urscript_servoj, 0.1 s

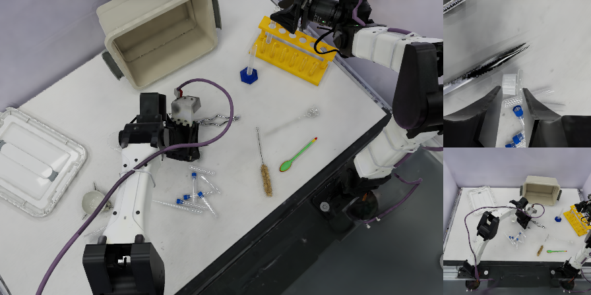R joints -32 105 59 28 -52 -14, 465 -444 158, 92 36 -17, -36 93 0, 41. L joints -38 136 112 -53 27 12, 336 -42 36, -11 -48 -87, -78 -50 37, 21. Camera 149 5 791, 19 -15 -97, -64 -77 -1
servoj([-0.5640, 1.8349, 1.0304, 0.4920, -0.9059, -0.2480]) # right
rq_move(143) # right
servoj([-0.6618, 2.3659, 1.9490, -0.9184, 0.4654, 0.2053]) # left
rq_move(197) # left

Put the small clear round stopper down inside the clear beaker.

servoj([-0.5651, 1.8307, 1.0357, 0.4845, -0.9091, -0.2371]) # right
rq_move(142) # right
servoj([-0.6647, 2.3582, 1.9396, -0.9222, 0.4588, 0.2018]) # left
rq_move(236) # left
